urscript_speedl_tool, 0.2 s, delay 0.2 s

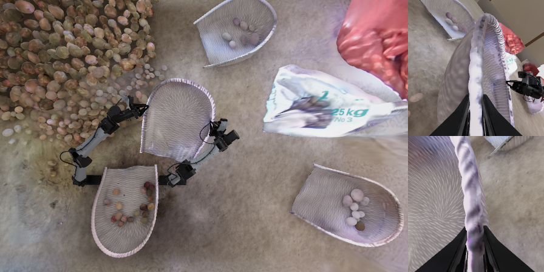R 51 1232 230, -37 45 81, 84 53 9, 20. L -359 1142 317, 85 25 47, 50 -69 -53, 18. Camera 1433, 0 99 12, 100 0 0

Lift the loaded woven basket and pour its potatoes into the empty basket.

speedl(in_tool([-0.028, 0.032, 0.012, -0.02, -0.06, 0.03]), a=5) # right
rq_move(255) # right
speedl(in_tool([-0.062, -0.051, 0.050, 0.11, -0.14, -0.09]), a=5) # left
rq_move(255) # left
